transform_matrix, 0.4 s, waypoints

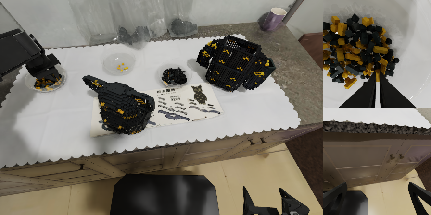R 219 -285 -1, 85 -12 -52, -3 -98 17, 99. L 618 472 30, 0 0 -100, 70 -72 0, 5. Base. Camera 218 26 502, 50 0 -87, 2 -100 1
right matrix: 0.529 -0.030 0.848 0.219 0.132 -0.984 -0.118 -0.285 0.838 0.174 -0.517 -0.001; gripper: 0.099
left matrix: 0.719 0.695 0.001 0.618 0.695 -0.719 0.000 0.472 0.000 0.000 -1.000 0.030; gripper: 0.005
base: 0.000 0.000 0.000

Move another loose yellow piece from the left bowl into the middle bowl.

right matrix: 0.528 -0.030 0.849 0.219 0.133 -0.984 -0.117 -0.285 0.839 0.175 -0.515 -0.001
left matrix: 0.761 0.648 0.011 0.620 0.648 -0.761 0.017 0.457 0.019 -0.005 -1.000 0.070; gripper: 0.000
base: 0.000 0.000 -0.001
